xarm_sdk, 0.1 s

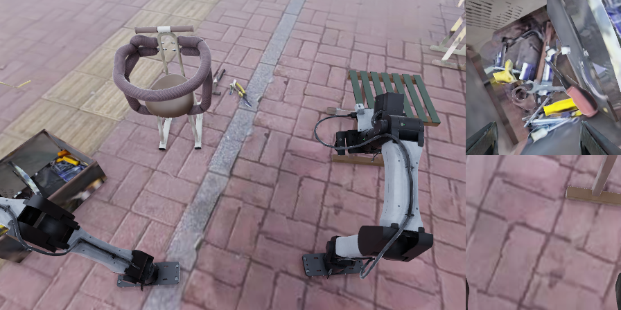R 277 -354 319, 48 -1 -87, -1 -100 1, 98. L 176 748 242, 42 24 -87, 43 -90 -4, 57. Camera -200 42 978, 57 -3 -82, -5 -100 0
right.set_servo_cartesian([276.6, -354.4, 318.5, 179.3, -29.0, -0.3])
right.set_gripper_position(850)
left.set_servo_cartesian([176.5, 747.9, 242.1, -177.4, -29.0, 24.0])
left.set_gripper_position(494)

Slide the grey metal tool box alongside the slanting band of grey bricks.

right.set_servo_cartesian([276.6, -354.4, 318.6, 179.3, -29.0, -0.3])
left.set_servo_cartesian([117.7, 788.9, 232.0, -180.0, -29.4, 44.0])
left.set_gripper_position(501)
